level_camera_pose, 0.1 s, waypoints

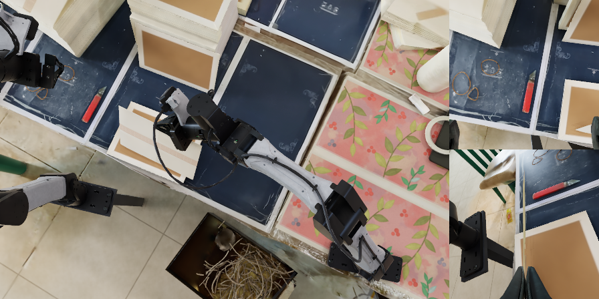R -159 882 207, -87 47 15, 39 47 79, 4. L -408 749 317, 10 89 44, 97 0 -23, 98. Camera 1062, 0 99 17, 100 0 0
R460720302413547515539547579004 L398687329510589544597500477098

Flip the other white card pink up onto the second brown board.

R452729307408539496526569567000 L398687329510589545597500478098
